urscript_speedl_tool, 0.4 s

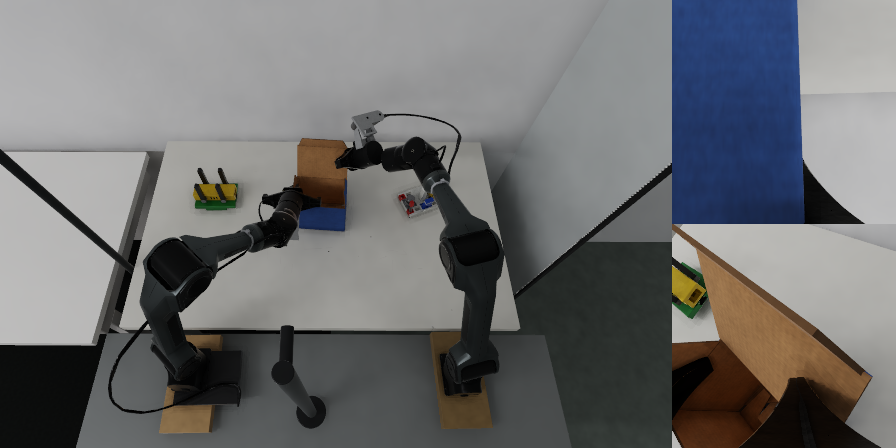R 15 833 636, -63 71 32, 72 37 59, 0. L -104 887 591, 6 53 84, -100 1 7, 2. Camera 1014, 0 88 48, 100 0 0

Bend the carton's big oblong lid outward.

speedl(in_tool([-0.033, -0.053, -0.016, 0.02, -0.06, 0.01]), a=5) # right
rq_move(255) # right
speedl(in_tool([0.004, 0.002, 0.003, -0.02, 0.01, 0.01]), a=5) # left
rq_move(255) # left
